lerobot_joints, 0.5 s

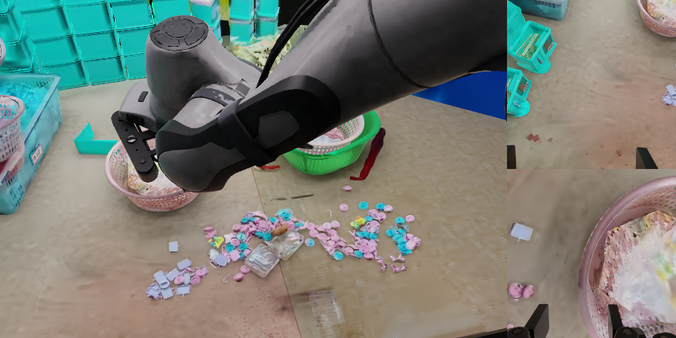R joints 13 31 19 -103 -25 147 -61, 623 59 144, 27 8 -96, 91 30 29, 48. L joints 4 -63 5 -162 2 125 8, 346 352 382, 45 0 -90, -3 -100 -1, 88. Camera 60 45 712, 69 -15 -71, -22 -98 0
{"right_j1.pos": 13.5, "right_j2.pos": 31.0, "right_j3.pos": 19.0, "right_j4.pos": -103.3, "right_j5.pos": -24.8, "right_j6.pos": 146.7, "right_j7.pos": -61.2, "right_grip.pos": 55, "left_j1.pos": 4.0, "left_j2.pos": -63.0, "left_j3.pos": 5.4, "left_j4.pos": -162.0, "left_j5.pos": 1.6, "left_j6.pos": 125.1, "left_j7.pos": 8.1, "left_grip.pos": 100}

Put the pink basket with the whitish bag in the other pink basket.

{"right_j1.pos": 16.7, "right_j2.pos": 41.5, "right_j3.pos": 14.8, "right_j4.pos": -97.7, "right_j5.pos": -27.8, "right_j6.pos": 152.4, "right_j7.pos": -59.2, "right_grip.pos": 41, "left_j1.pos": 4.0, "left_j2.pos": -63.0, "left_j3.pos": 5.4, "left_j4.pos": -162.0, "left_j5.pos": 1.6, "left_j6.pos": 125.1, "left_j7.pos": 8.1, "left_grip.pos": 100}
